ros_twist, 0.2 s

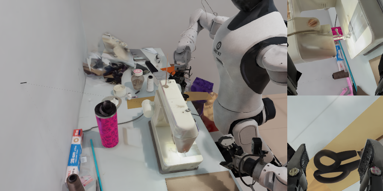R 229 -212 69, 18 45 -88, 76 -63 -17, 72. L 201 330 156, 45 -85 -27, -13 24 -96, 110. Camera 585 813 819, -11 -80 -58, -99 13 0

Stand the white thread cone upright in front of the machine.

right_twist: {linear: {x: 0.067, y: -0.104, z: 0.055}, angular: {x: 0.24, y: -0.32, z: -0.53}}
right_gripper: {position: 0.077}
left_twist: {linear: {x: 0.000, y: 0.000, z: 0.000}, angular: {x: 0.00, y: 0.00, z: 0.00}}
left_gripper: {position: 0.110}
